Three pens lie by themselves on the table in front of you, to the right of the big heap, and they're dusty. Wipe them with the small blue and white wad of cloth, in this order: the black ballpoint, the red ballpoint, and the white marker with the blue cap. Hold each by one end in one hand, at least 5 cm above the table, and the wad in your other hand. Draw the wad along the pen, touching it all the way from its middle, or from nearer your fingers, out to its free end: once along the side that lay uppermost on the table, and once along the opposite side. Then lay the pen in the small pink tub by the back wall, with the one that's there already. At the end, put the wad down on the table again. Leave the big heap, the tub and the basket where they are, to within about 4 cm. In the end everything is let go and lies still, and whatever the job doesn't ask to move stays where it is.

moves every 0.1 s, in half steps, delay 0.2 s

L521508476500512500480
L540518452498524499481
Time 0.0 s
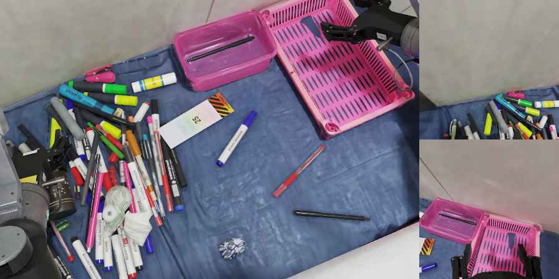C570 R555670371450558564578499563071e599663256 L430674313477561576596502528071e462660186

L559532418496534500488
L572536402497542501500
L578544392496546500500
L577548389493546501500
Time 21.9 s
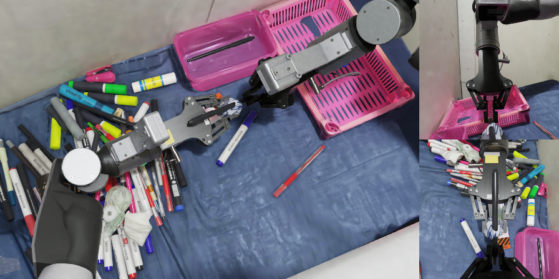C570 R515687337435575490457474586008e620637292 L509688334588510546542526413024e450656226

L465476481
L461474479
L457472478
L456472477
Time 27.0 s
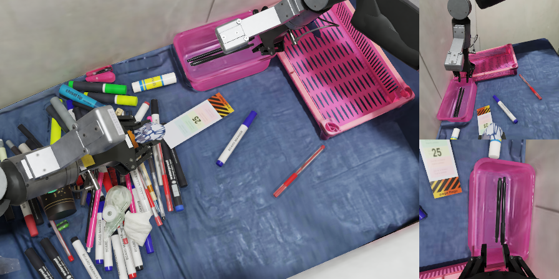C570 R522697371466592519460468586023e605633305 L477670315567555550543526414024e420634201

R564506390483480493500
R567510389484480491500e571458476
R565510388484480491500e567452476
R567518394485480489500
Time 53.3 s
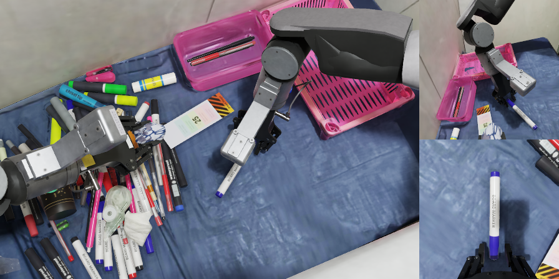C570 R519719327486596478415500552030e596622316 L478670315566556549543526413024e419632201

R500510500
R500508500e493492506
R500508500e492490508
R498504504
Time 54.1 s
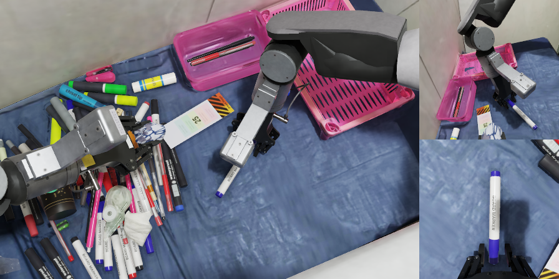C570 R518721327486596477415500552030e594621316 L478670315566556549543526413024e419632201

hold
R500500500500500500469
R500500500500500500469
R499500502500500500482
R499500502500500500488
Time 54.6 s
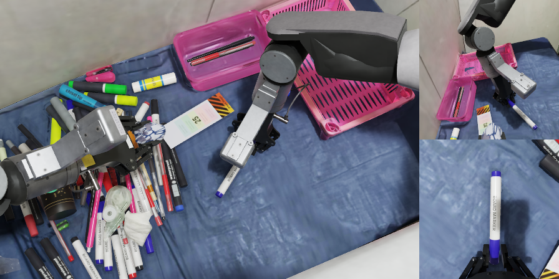C570 R519722327486596477415500552013e594621317 L478670315566556549543526413024e419632201

R500500500500500500488
R500500500500500500488
R500482500
R500462500
R497438503498502504490
R494426504498506506490
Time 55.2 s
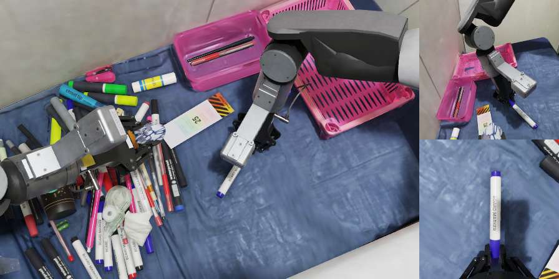C570 R519719326487596477414501552013e596619317 L478670315566556549543526413024e419632201

R493422512494524519490
R491422516490538533490
R501428529491542537490
R500432530493540538490
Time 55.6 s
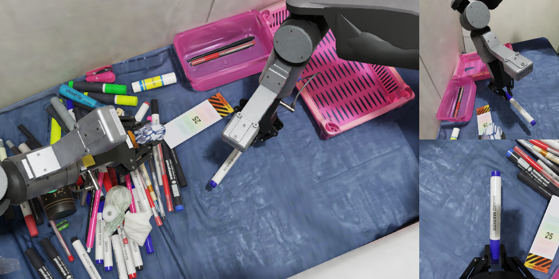C570 R517703328470592476424492565013e606615315 L478670315566556549543526413024e419632202

R500438535496538535490 L525488506
R500446535497534532490 L551476513
R499460528501524524490 L585474525499500502490
R500472520502516516490 L602480537498500504490
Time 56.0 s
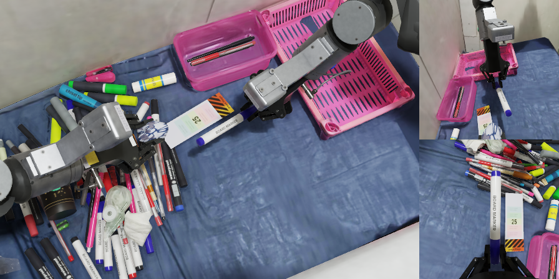C570 R515690335441579485449478583013e620612308 L482668316566557550543525413024e421634205

R499486506501508509490 L607504545
R499494502 L599532553
R498498499 L585552551
L577550548
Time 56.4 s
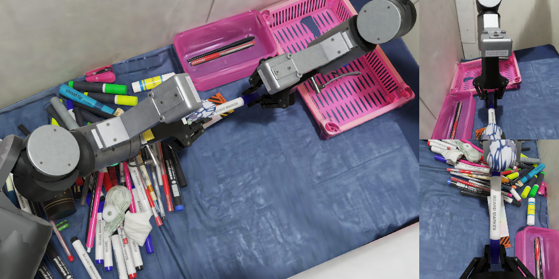C570 R516687337435575490457474587013e624611305 L501670326564558550543526414024e427641217

L556540537
L543528527
L521514513
L507504503
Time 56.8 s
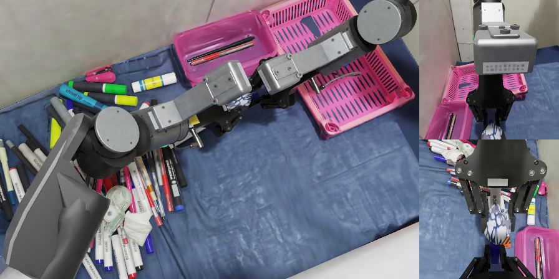C570 R516687337435575490457474586013e624611305 L513678334565558549543525413024e435646226

hold
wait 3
L498504499
L497506501
L496508500
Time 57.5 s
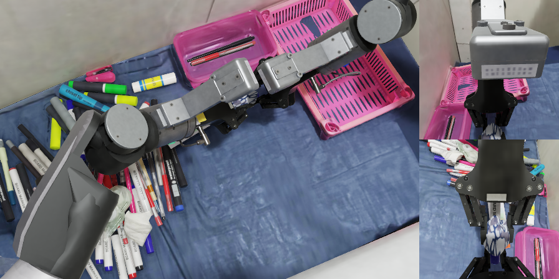C570 R515687337434575490457474587013e624611305 L514679334565558549543525413024e436646228

L494510498
L494510498
L494512499
L494512499
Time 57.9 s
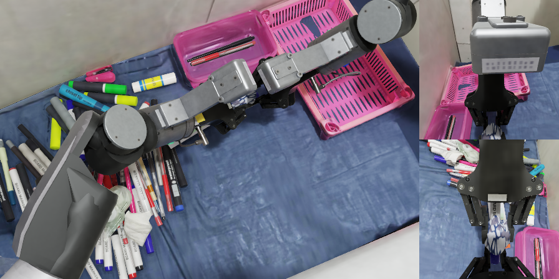C570 R515687337434575490457474587013e624611305 L514679334565557549543526413024e436647228

L500500500500500500490
hold
hold
hold
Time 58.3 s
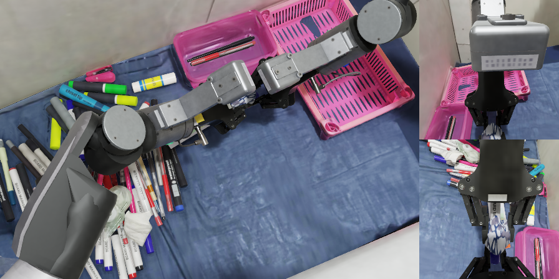C570 R515687337434575490457474587013e624611305 L514679335566557549543526413024e436646227

hold
L498504499
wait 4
L493500495
L487498490499498502490
L476494485
L468492482
L461490479
L457490478
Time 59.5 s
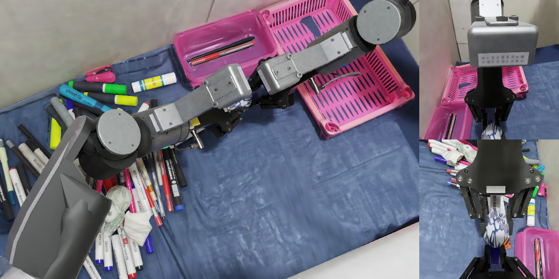C570 R515687337434575490457474586013e624611305 L510678332565557550543526414024e433645224

L454490476
L452488475
L453488473
L454486474
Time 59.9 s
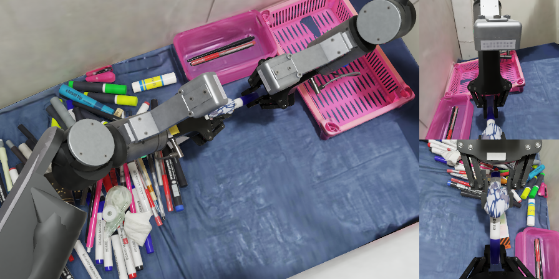C570 R515687337434575490457474586013e624611305 L502675327565558550543526414024e429643219

L456486475
L457486478
L457492478504504491490
L461496479510508481490
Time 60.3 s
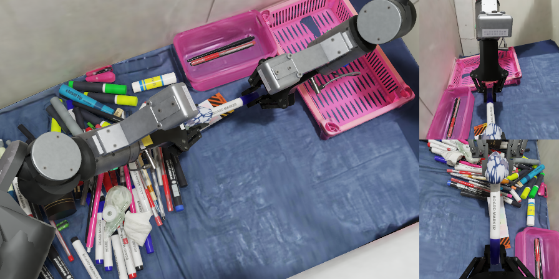C570 R515687337434575490457474586013e624611305 L493673322564558550543526414024e425640212

L452530486513506471490
L451554492516508463490
L479566508516510461490
L513560525517510459490
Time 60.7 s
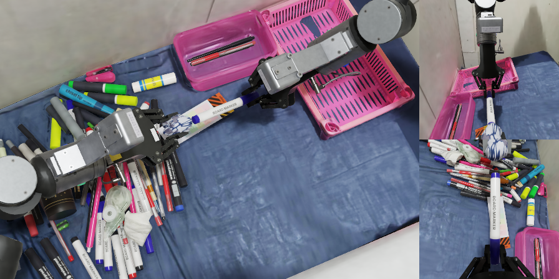C570 R515687337434575490457474586013e624611305 L485677319578538549542527413024e426641208

L547540537515508465490
L563526542512506472490
L569512542507504483490
L569514542
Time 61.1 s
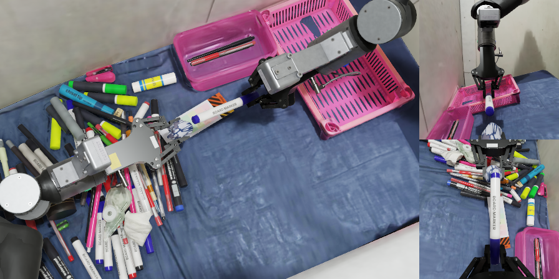C570 R515687337434575490457474586013e624611305 L492686325588512547543526414024e437650217

L563508540
L561508535
L547504527
L537500520
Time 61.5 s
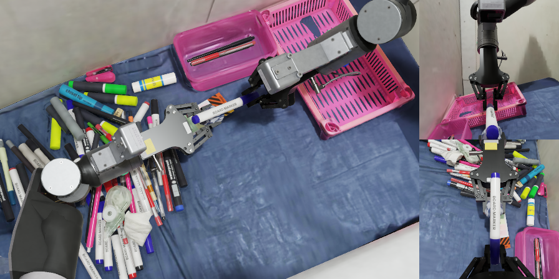C570 R515687337434575490457474586013e624611305 L504690332588510547543526414024e445653226

L517498511
L507496505
L501494503
L502494501
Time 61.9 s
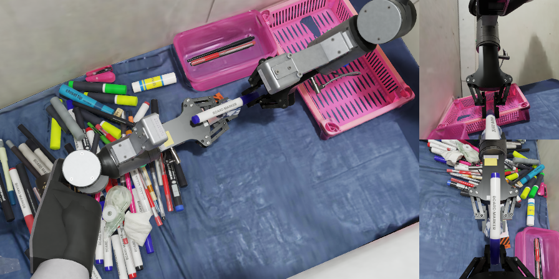C570 R515687337434575490457474586013e624611305 L509690335588510547543525413024e448654229

L502494501
L502494501
L501494503
L501494503
L502494501
L504494502
L504494502
L502494501
L502494501
L502494501
L502494501
L502494501
L502496501
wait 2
